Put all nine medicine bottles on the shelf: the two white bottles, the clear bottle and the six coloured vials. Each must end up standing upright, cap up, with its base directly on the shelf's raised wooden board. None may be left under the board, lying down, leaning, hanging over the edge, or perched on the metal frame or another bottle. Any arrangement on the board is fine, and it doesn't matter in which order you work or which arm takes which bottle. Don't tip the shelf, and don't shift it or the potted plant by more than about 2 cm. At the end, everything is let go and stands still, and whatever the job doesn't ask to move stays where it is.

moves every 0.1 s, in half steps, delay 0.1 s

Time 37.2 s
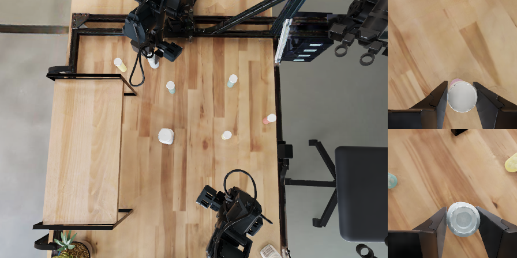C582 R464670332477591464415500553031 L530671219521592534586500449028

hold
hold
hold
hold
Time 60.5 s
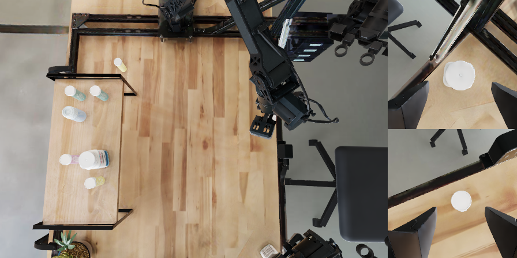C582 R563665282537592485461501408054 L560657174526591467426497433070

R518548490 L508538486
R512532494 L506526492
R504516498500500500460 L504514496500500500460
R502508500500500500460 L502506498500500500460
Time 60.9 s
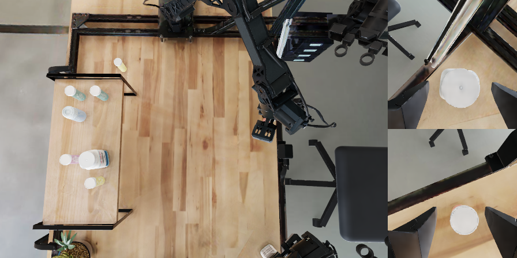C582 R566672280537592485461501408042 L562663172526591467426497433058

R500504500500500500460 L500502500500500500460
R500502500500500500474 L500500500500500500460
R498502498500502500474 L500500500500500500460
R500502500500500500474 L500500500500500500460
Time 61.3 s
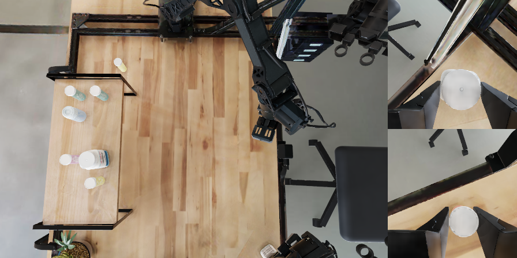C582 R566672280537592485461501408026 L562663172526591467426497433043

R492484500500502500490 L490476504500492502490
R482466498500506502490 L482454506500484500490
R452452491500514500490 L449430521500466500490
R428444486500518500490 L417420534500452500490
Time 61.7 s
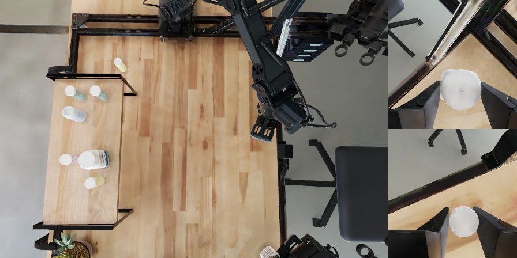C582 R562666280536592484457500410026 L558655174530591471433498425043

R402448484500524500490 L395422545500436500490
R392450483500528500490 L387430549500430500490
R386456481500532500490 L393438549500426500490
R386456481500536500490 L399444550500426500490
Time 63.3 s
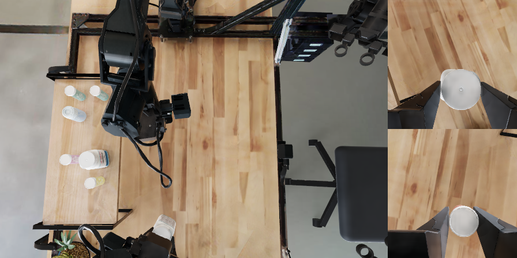C582 R471632266504592460400500491026 L478616210512592538597498474043

R378474481500534500490 L377484537500426502490
R378482481500532500490 L369490537500426500490
R392498483500526500490 L365510529500432500490
R404506486500520500490 L369526523500438500490
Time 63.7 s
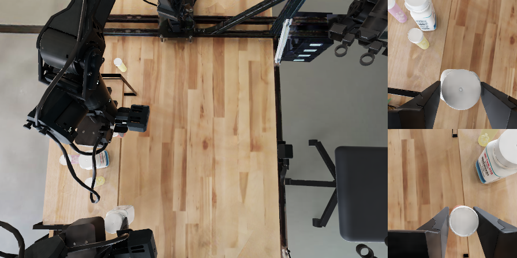C582 R447628262495592460401500513026 L453615217491592539597499526043

R434522488502514500490 L404540512500454500490
R454526493500510500490 L434546506500468500490
R478526495 L468540503500482500490
R490524498500504500490 L486534500500490500490
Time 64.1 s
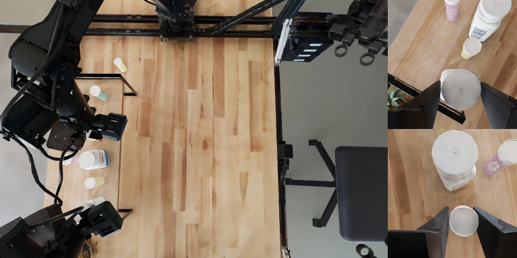C582 R437632261492592461402500520026 L438623219482592535588499548043

R496514500 L496516500
R498504500
hold
hold
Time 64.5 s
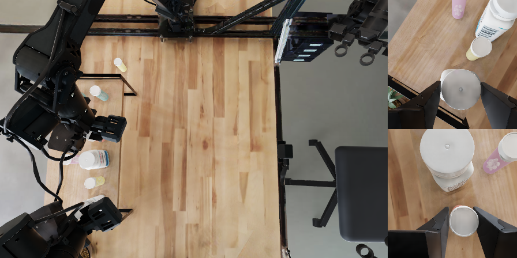C582 R437634261492592461402500521026 L438626219481592534587499550043

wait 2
R500506500500500500521 L500504500500500500518
R500508500500500500521 L500510500500500500518
R502484512500504500518 L502492494500500500516
R505458522500506500500 L506470490
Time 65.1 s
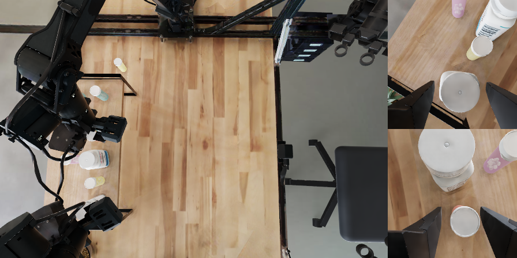C582 R437634261492592461402500521045 L438626219481592534587499550059

R509442558500512500509 L515444478504500502500
R514442588500516500509 L521430467506500504500
R511464620500524500505 L523432461506500504500
R511484638500530500500 L523440461
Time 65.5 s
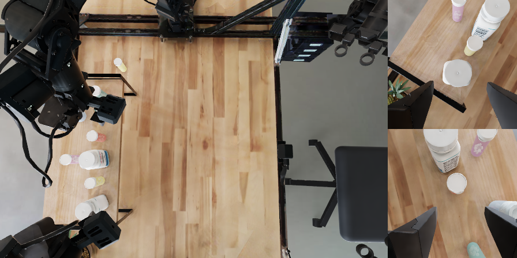C582 R439623277487592462405500532053 L441613213479590537587500550059

R506512646500534500500 L517458470502500502500
R504526646500536500500 L513468478
R503550638500536498500 L506484490
R503566632500536500500 L502496496
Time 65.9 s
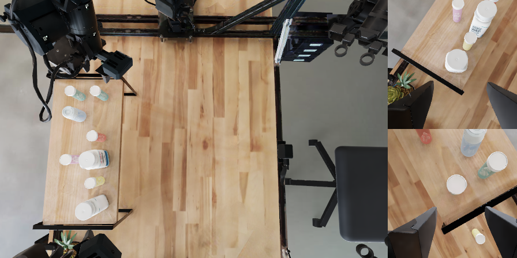C582 R440627307478592466416500554053 L444606209478590538587500550059

R503588620500534500500
R505600610500532500500
R502608580500526500500
R503608556500520500500
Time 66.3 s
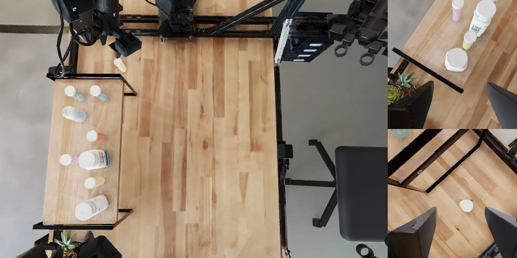C582 R441646328471592472430499572053 L444606209478590538587500550059

R497582526500512500500
R494558506500508500500
R494528498
R498510500
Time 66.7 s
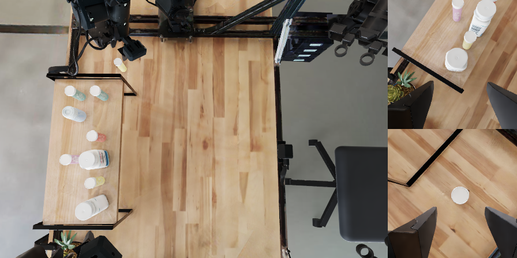C582 R441658331469591474435500576053 L444606209478590538587500550059

hold
hold
hold
R494520494
R484538488
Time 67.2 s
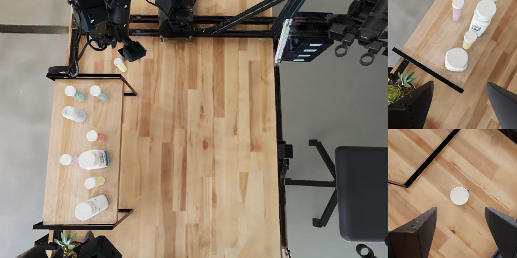C582 R440659331469592474435500576053 L444607209478590538587500550059

R478552483
R478556483
R484546488
R490532492
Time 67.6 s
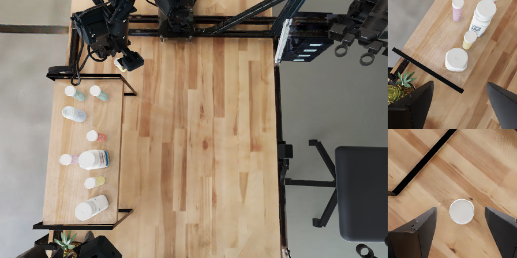C582 R436670328469591474435499576053 L444607209478590538587500550059

R494516494500500500460
R498506496500500500460
R500502500500500500460
R500500500500500500475
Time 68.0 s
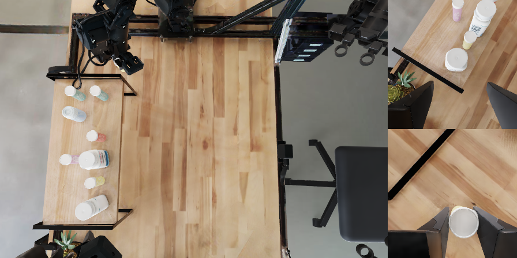C582 R435672327469591474435499576026 L444606209478590538587500550059

R500502502500500500475
R500500500500500500475
R510478500500498498490
R518452498500496500490
R544420489500492500490
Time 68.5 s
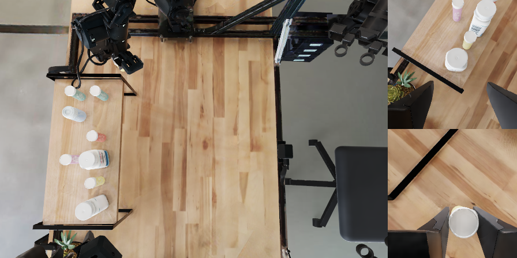C582 R437667327470592474434500575026 L444606209478590538587500550059

R565402480500490500490
R577392464500486500490
R581394452500484500490
R570398430500482500490
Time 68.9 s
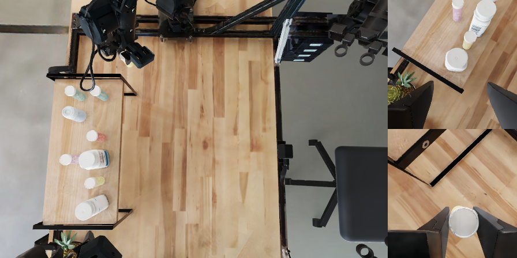C582 R451647320472592471427499568026 L444606209478590538587500550059

R558402415500482500490
R528416401500482500490
R505430394500482500490
R471450389500482500490
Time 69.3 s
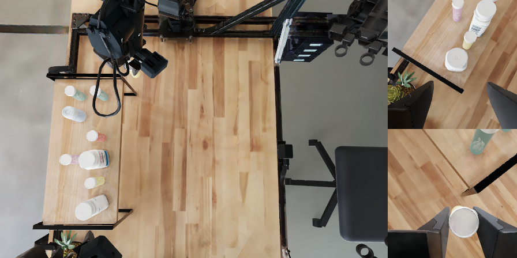C582 R457630301476592468419499559026 L444606209478590538587500550059

R449464387500482500490
R422488398500486500490
R412504410498486500490
R425524442500490500490
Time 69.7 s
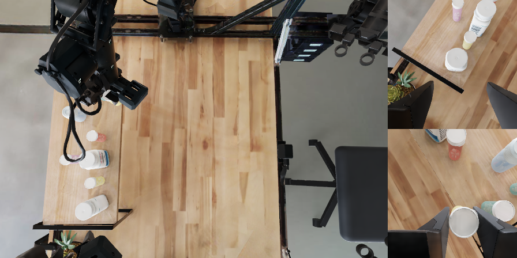C582 R444627280480592466413499550026 L444606209478590538587500550059

R445532465500492500490
R470534483
R484530494
R498516498
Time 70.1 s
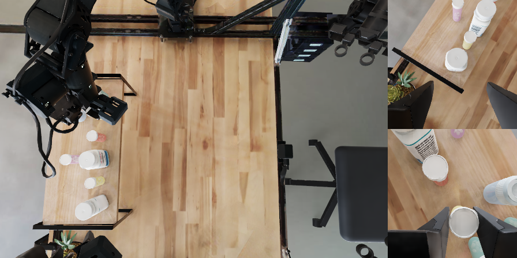C582 R436633276481592465411499546026 L444606209478590538587500550059

R500506500
hold
hold
R500504500500500500522
R500508500500500500522
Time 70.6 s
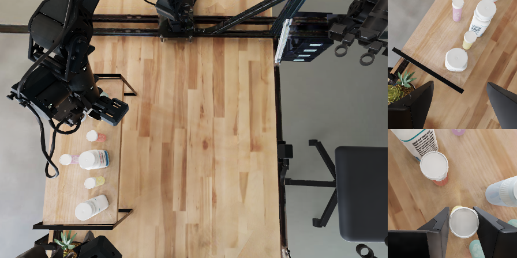C582 R436634276481592465411499546027 L444606209478590538587500550059

R504478508500500500519
R510450516
R519420534
R527410551
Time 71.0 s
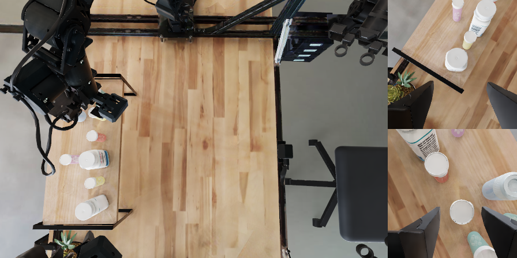C582 R438626279481592466411499546046 L444606209478590538587500550059

R525426549
R519452538
R510480518
R504492506
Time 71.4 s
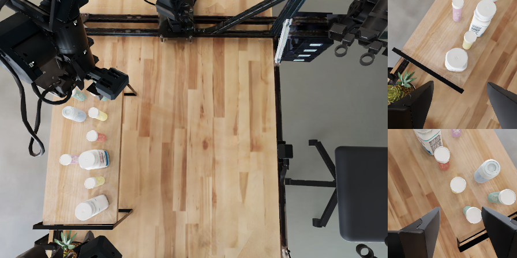C582 R442615286481592465411499546046 L444606209478590538587500550059

hold
hold
hold
hold
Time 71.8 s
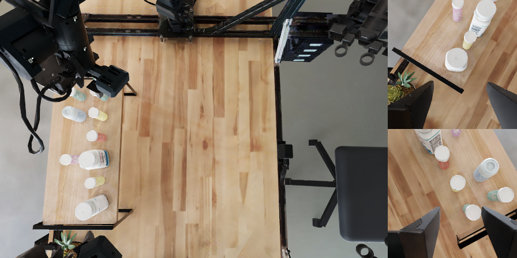C582 R442615286481592465411499546046 L444606209478590538587500550059

hold
hold
hold
hold
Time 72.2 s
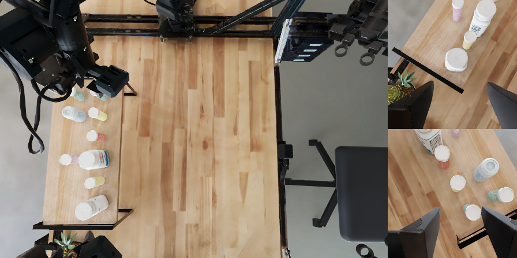C582 R442615286481592465411499546046 L444606209478590538587500550059

hold
hold
hold
hold
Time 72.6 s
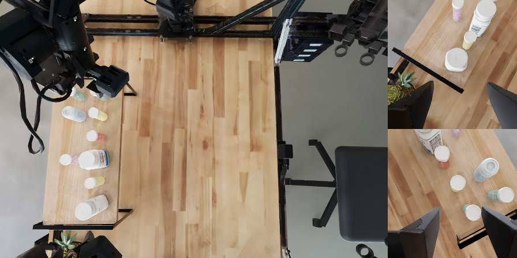C582 R442615286481592465411499546046 L444606209478590538587500550059

done
